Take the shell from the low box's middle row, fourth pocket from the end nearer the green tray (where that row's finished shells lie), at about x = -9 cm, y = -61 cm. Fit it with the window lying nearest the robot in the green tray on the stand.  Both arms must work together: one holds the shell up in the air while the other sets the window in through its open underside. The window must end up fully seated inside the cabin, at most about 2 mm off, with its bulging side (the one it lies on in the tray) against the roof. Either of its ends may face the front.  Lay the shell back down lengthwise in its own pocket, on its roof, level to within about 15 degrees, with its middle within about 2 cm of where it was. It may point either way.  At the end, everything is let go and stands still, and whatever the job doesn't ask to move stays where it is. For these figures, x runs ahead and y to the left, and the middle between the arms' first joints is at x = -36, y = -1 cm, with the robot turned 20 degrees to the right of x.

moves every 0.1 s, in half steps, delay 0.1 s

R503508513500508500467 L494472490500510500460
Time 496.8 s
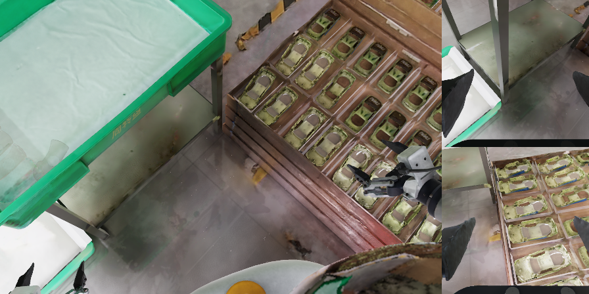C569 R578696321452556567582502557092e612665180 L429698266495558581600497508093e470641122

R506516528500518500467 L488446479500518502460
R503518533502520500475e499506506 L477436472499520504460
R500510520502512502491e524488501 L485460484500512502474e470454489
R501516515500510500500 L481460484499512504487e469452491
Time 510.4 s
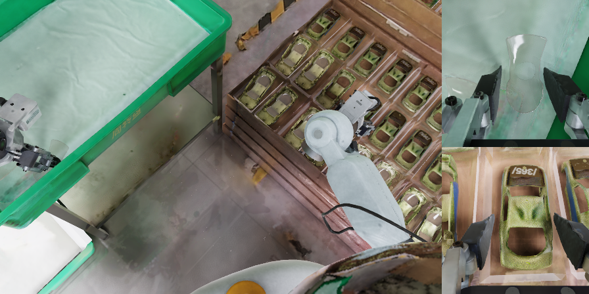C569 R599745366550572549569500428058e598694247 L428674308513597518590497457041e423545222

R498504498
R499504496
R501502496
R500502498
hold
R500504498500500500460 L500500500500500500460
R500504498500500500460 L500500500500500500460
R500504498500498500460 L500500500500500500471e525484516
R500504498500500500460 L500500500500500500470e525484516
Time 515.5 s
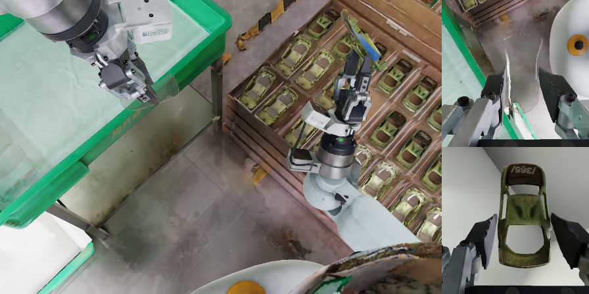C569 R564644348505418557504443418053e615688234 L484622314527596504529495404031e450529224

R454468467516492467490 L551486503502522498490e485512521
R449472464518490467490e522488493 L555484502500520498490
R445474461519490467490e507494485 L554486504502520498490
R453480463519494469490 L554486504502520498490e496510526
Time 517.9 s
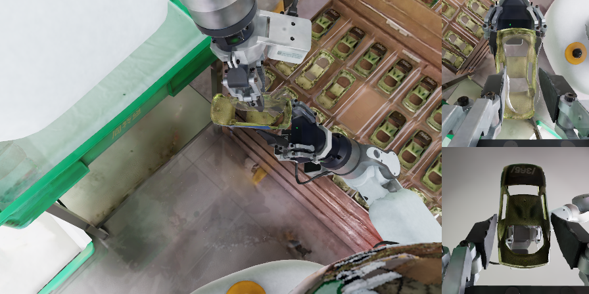C569 R519641316425435508490499401053e619686230 L521630315528596493489497401031e449540247

R500496500 L500512502
Re479510491 L500512502
Re481508492 L500506502
hold
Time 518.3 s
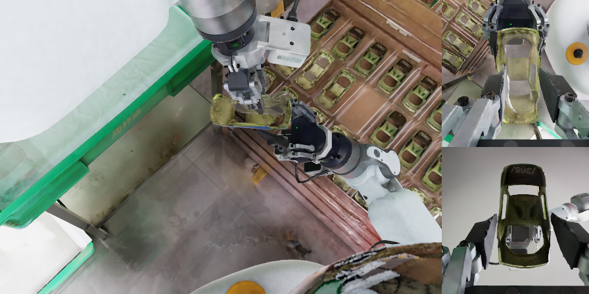C569 R519641316425435508490499400053e618686229 L521632315528596494489497401031e448540248

hold
hold
L500506502
L500512502
L500514500
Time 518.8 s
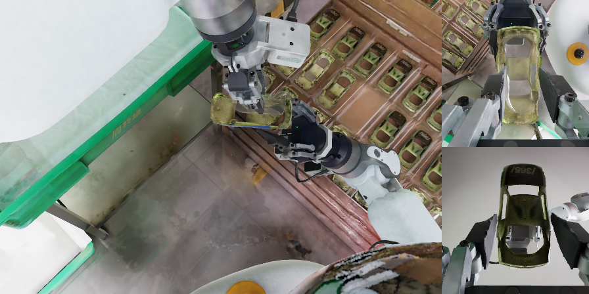C569 R519641316425434508490499400053e617687229 L521633315528596494489497401031e448541248

L500514500
L500514500502500502490
L500514500
L500514498
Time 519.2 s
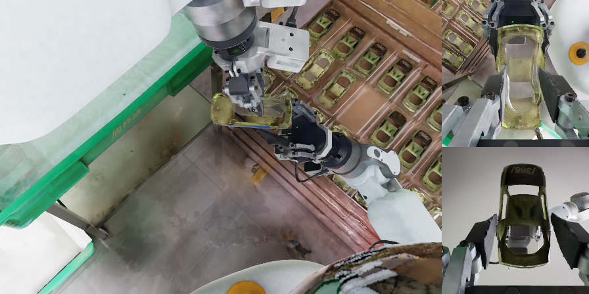C569 R519641316425434508490499400053e617687229 L521635315528596494489497401031e448541249

L500514500e494510511
L500514500e493512513
L502512500
L502510500
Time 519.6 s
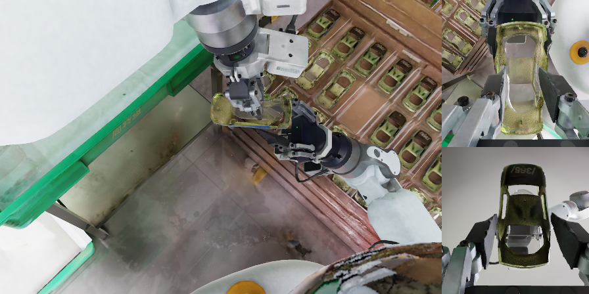C569 R519641316425434508490499400053e617687229 L521638315527596494489497401031e447543250

L502512498
L500512498
L500510498
hold
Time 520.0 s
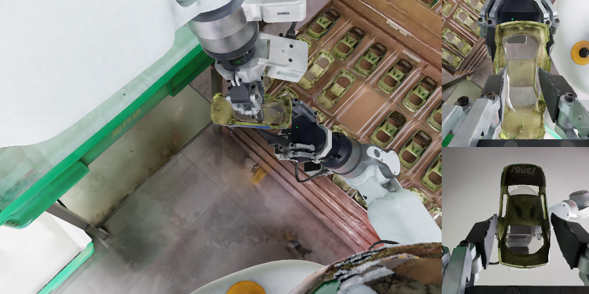C569 R519641316425434508490499400053e617687229 L521640315527596494489497401031e447543251

hold
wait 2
L500500500500500502514
L500500500500500502508
L500498502500500500506
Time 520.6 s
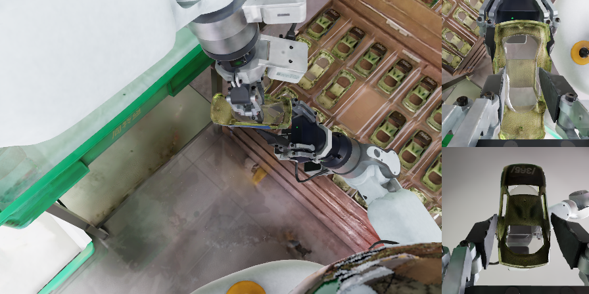C569 R519641316425434508490499400053e617687229 L521641315527596494489497401035e447543251

hold
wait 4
L494488501503498488500
L487480503504496474500
L490486500502498480500
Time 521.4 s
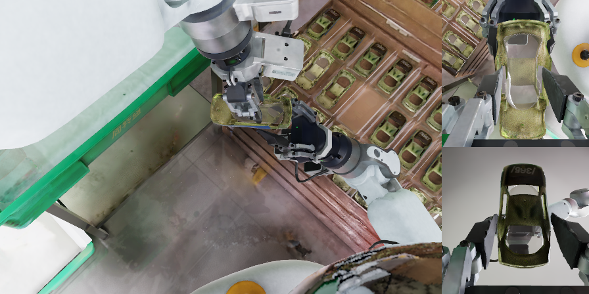C569 R519641316425434508490499400053e617687229 L520639316533594496490499401038e444544250

L499500496
L505502495
hold
hold
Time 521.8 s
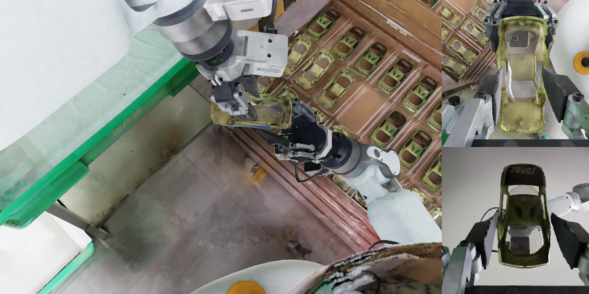C569 R519641316425434508490499400053e617687229 L520638316538593497490500400038e439546248

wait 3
L500500500498500502462
L500502500498500502462
L500504502500498500473
L500508502500498500492
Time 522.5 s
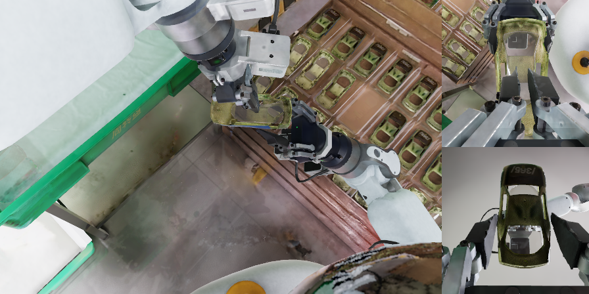C569 R519641316425434508490499400053e617687229 L520638316538593496490500401005e439546249

L498512498
L498514498
L500514498
L500514498
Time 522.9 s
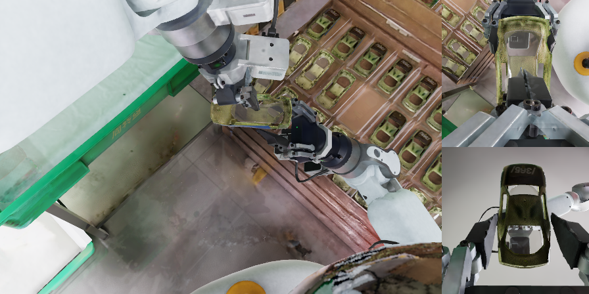C569 R519641316425434508490499400053e617687229 L520640316538592496490500400000e438547249

L498516498
L498516498
L498514498
L498508500
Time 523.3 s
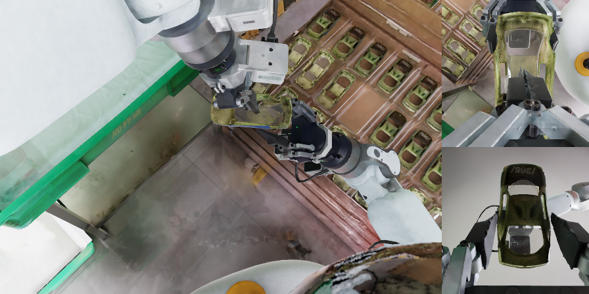C569 R519641316425435508490499400053e617687229 L520642316538592497491500400000e438547250

L498506498e496508507
L498504498
L498504498
L498504498
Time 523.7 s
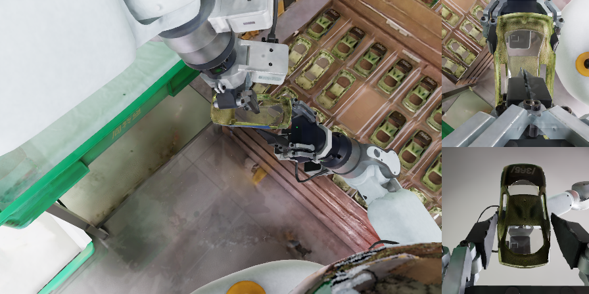C569 R519641316425435508490499400053e617687229 L521643316538592497491500400000e438548250

L497504497
L498504498
L498504500
L500500500
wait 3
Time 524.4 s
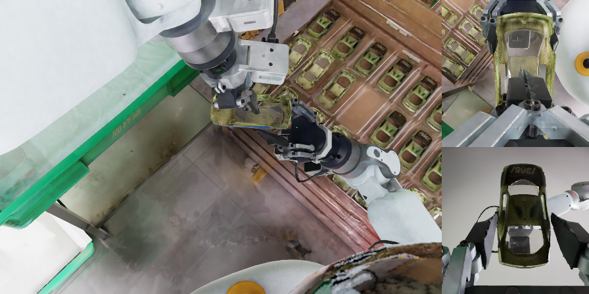C569 R519641316425435508490499400053e617687229 L520643316538593496491500400000e437548250

L492472500499500494540
L484442500499500485540
L472448508499500477540
R500504502 L469470510500500473540
L478492507498498483528
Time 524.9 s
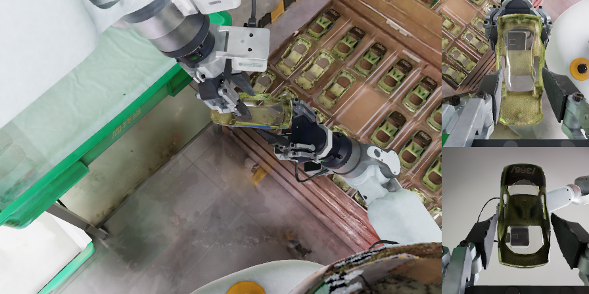C569 R520640316425434508490500400053e617687229 L516635316548588494489499401043e431550247

L487504503499498487517
L491510502501500486507
L489510502500500490500
L498510500
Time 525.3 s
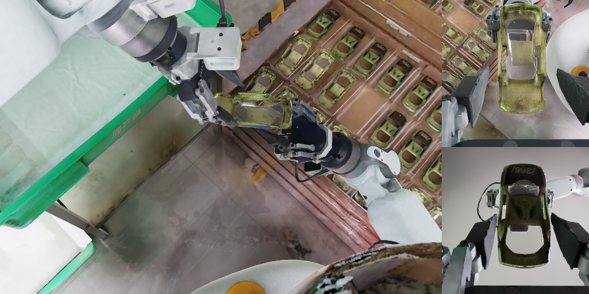C569 R520641316425434508490499400053e617687229 L513637316556583494490499400066e425555246

L504510501
L504510501
L504510501
L506510501
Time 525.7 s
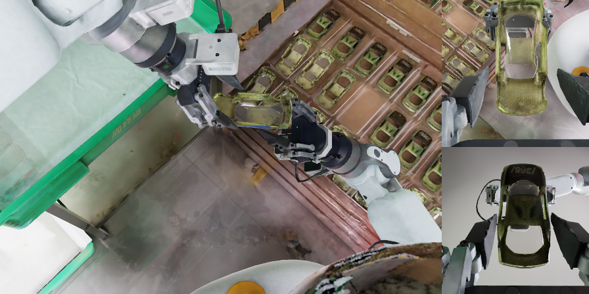C569 R519641316425434508490499400053e617687229 L513639316557582494490499400067e424557246

L506510501
L504508501
hold
hold
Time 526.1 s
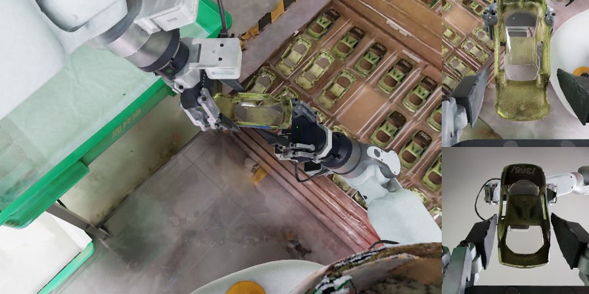C569 R519641316425434508490499400053e617687229 L514641316557582494490499400067e424557247

hold
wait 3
L500498502500500500460
L500498500500500500460
L500498500500500500460
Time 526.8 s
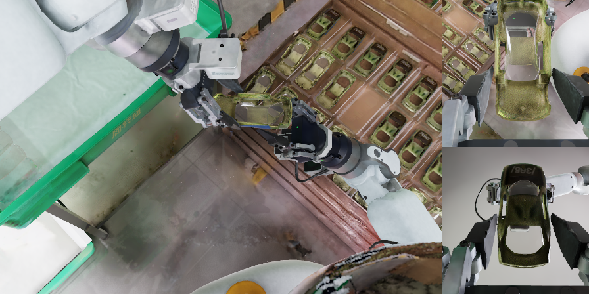C569 R519641316425434508490499400053e617687229 L514641316557582494490499401056e424557247

L500498500500500500460
L500498500500500500460
L500500500500500500460
hold
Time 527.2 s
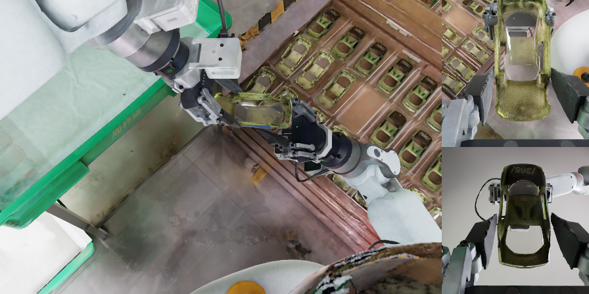C569 R519641316425434508490499400053e617687229 L514641316557582494490499401053e424557247

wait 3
R500500498500500500516
R500500498500500500516
R500500500500500500514
R500500500500500500506
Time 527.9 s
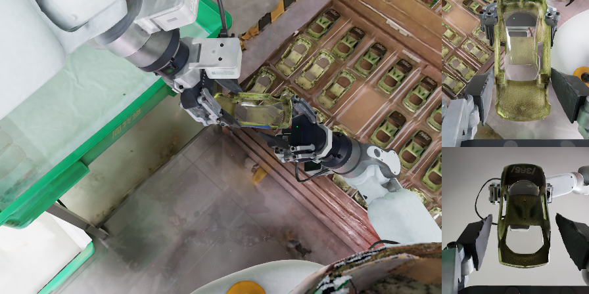C569 R520641316425434508490499400065e617687229 L514641316557582494490500401053e424557247

hold
hold
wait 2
R500500498497500485500
R500500498497500469500
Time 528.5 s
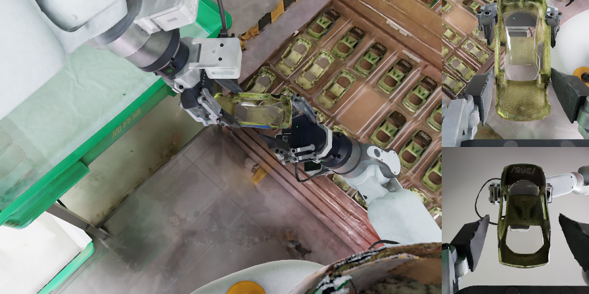C569 R519641316423436508490499401068e619686229 L514641316557582494490500401053e424557247

R503494495498500461500
R503492495498500463500
R504492493500498463500
R503494495500498461500
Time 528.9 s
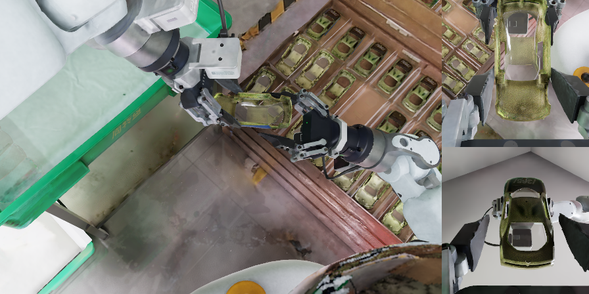C569 R520641316409459510490498401068e632677229 L514641316557582494490500401053e424557247

R503494495498500461500
R501494494498500463500
R502494492498498463500
R501492494498498463500e554434541
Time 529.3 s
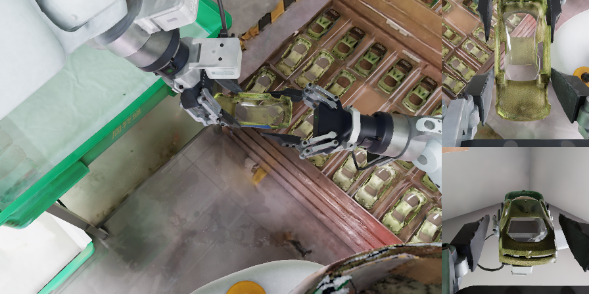C569 R521642316401487511489498401068e645665234 L514641316557582494490500401053e424557247

R501492496500498463500e549432546
R499496494500498461500
R499494496498500463500
R497490497498498463500
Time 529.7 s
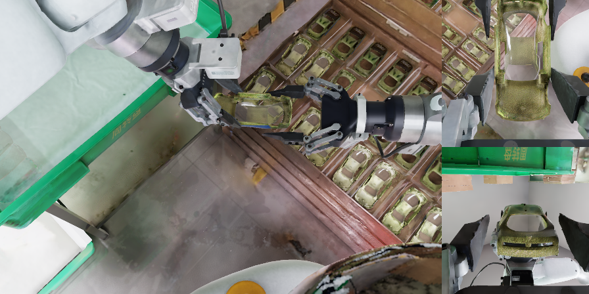C569 R521642316402516510489498401068e654652244 L514641316557582494490500401053e424557247

R497492497500498463500
R496492499500498461500e534372577
R497492497500498461500e530340576
R500498500501498459500
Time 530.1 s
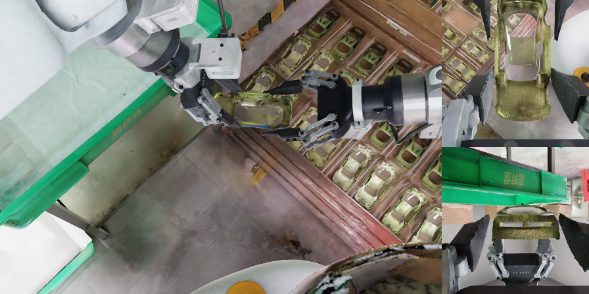C569 R521641316410542509490498401068e660630259 L514641316557582494490500401053e424557247

R498498500498500461500
R501502504498500461500
R505502507499500459500
R504498509499500459500
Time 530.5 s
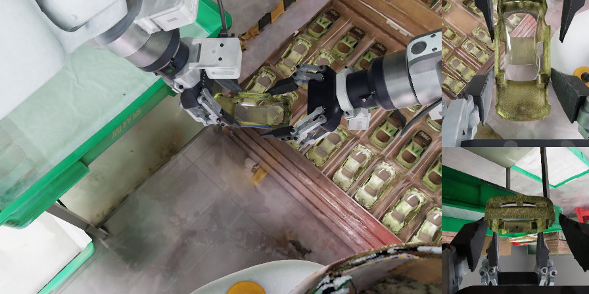C569 R520640315425566506490499400068e657592270 L514641316557582494490500401053e424557247

R500498508498500461500e412320509
R500498508498500461500e398330498
R504498509500502461500
R500494508500502461500
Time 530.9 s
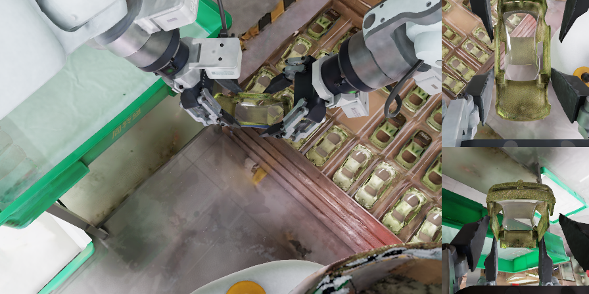C569 R521640315447585504490499400068e640558273 L514641316557582494490500401053e424557247

R499496506499500477500e424426489
R496494507e466466486
R505498507
hold
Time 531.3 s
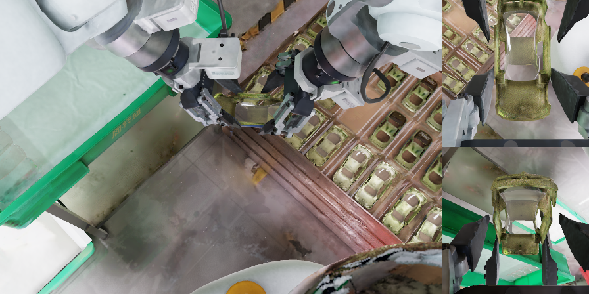C569 R521640315459591504490500400068e627545272 L514641316557582494490500401053e424557247

hold
hold
R500498502500500502460
R500500500500500500460
R500500500500500500460
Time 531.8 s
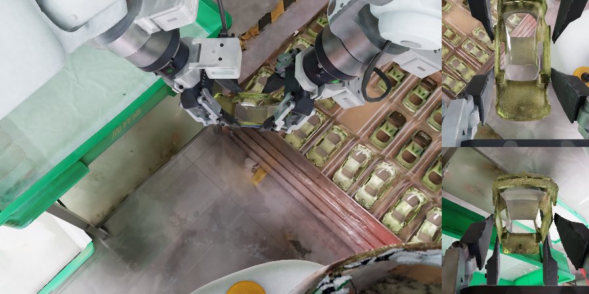C569 R521640316459591504490500400057e627545272 L514641316557582494490499401053e424557247

R500500500500500500460
R500500500500500500460
R500500500500500500460
hold
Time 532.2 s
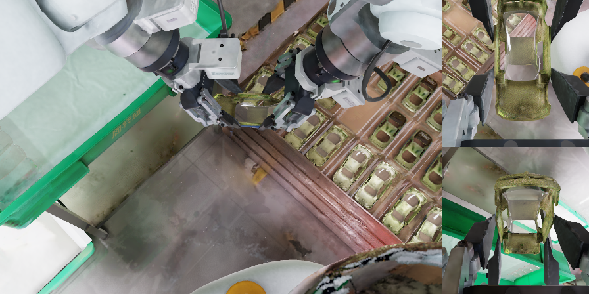C569 R521640316459591504490500400055e627545272 L514641316557582494490499401053e424557247

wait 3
L500498500500500500518
L500498500500500500518
L500500500500500500516
L500500500500500500507
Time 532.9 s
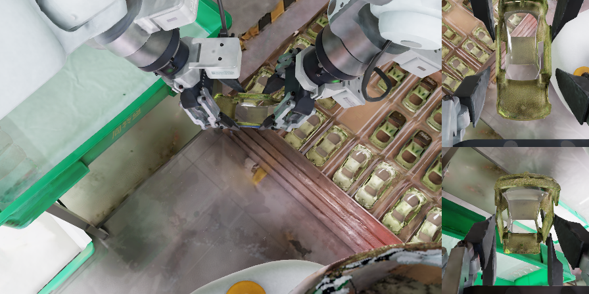C569 R521640316459591504490500400055e627545272 L514641316557582494490500401066e424557247

hold
hold
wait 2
L485480501
L471458502
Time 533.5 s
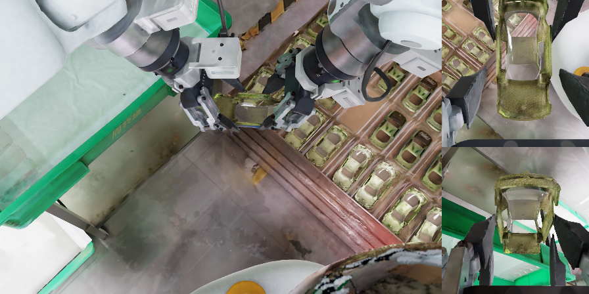C569 R521640316459591504490500400055e628544271 L514641316557582493490499401070e424557246

R527508506500510500490e500482463 L465450509
R557514511500518500490e513484441 L465452509
R575520513500522498490 L466454507
R566530517500526500490 L465454509
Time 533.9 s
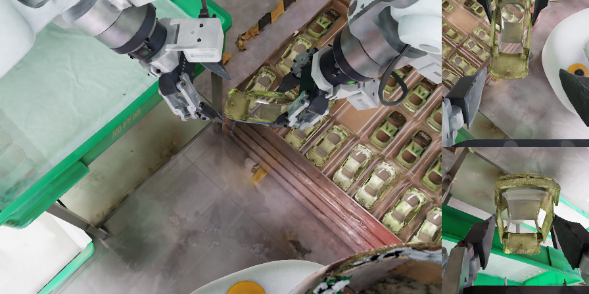C569 R528641318459591508482500402055e629542265 L507631316557582493490499401070e423555243

R557540519498528500490e503488460 L465454509
R546536512498522500490e478470460 L470462508
R545540520501526496490 L484482507
R542550524498532498490 L493498505
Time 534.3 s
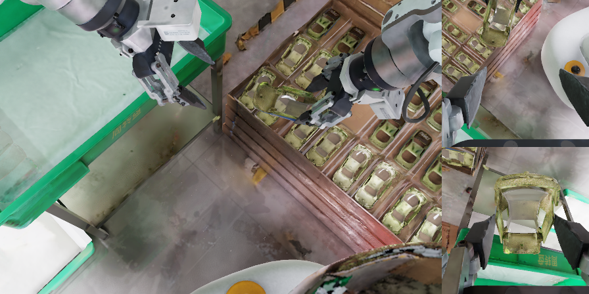C569 R538648322461591515463500407055e630541258 L502623317557582494490499401070e422554240

R530542513498522498490e461470493 L498502502
R530546513496522499490e449464497
R540554523497530497490 Le509490498
R533546516497524497490 Le511488498
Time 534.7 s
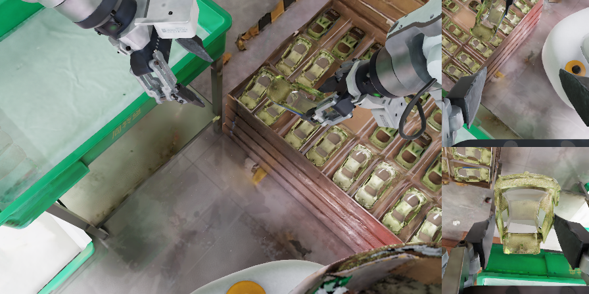C569 R545656327464591522446500416055e624537258 L502622318557582494490500401070e422554240

R530544515498522498490
R536552524498530498490e475494529
R530544513497522497490e478496526
R530544513498522498490
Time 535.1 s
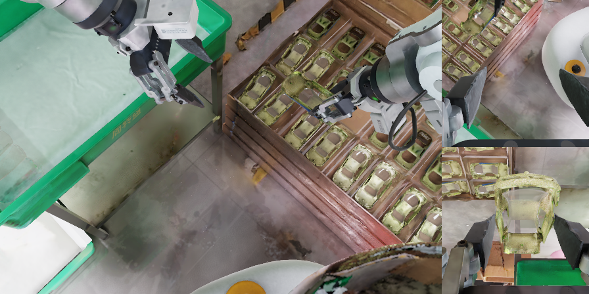C569 R551665332470591528431499428055e620536263 L501623318557582494490500401070e423553240

R534552522498530500490
R530544511496522499490
R530542515498522500490
R535550528498530498490 Le511488498
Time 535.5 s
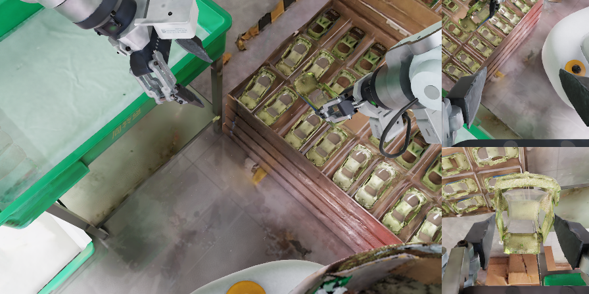C569 R557673336475591532419499441055e618538270 L501623318557582494490500401070e424552240

R529544517497522497490 Le511488496
R527540518498522500490e504524540
R531548527500530500490e506532546
R525542518498522500490
